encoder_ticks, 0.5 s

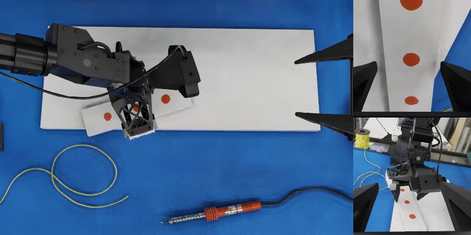R joints 2 -55 70 -1 -15 -9, -7 -182 284, -2 100 -2, 98 2 18, 65. L joints 3 14 18 0 52 -16, 18 76 50, 0 -1 -100, -95 -32 0, 65. Camera -150 4 771, 20 -2 -98, 2 -100 2
2072,1419,2840,2036,1882,1950,65,2084,2206,2254,2044,2642,1864,65

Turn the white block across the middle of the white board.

2072,1419,2840,2036,1882,1950,65,2079,2235,2262,2044,2614,1865,65
